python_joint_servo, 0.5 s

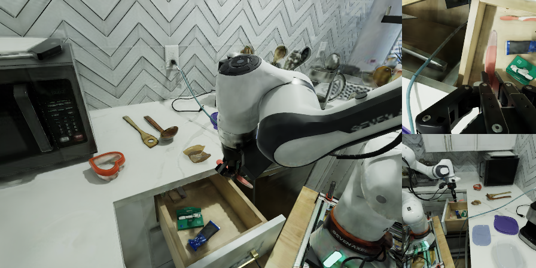R joints 3 -34 29 -157 -1 121 37, 309 126 69, 3 -29 -96, 19 94 -28, 12. Camera 137 527 468, 52 -67 -54, -77 -64 5
arm.servo_j([0.049, -0.599, 0.510, -2.733, -0.010, 2.120, 0.652])
arm.gripper.move(0.012)

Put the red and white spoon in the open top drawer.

arm.servo_j([-0.096, -0.356, 0.623, -2.820, -0.108, 2.453, 0.787])
arm.gripper.move(0.000)
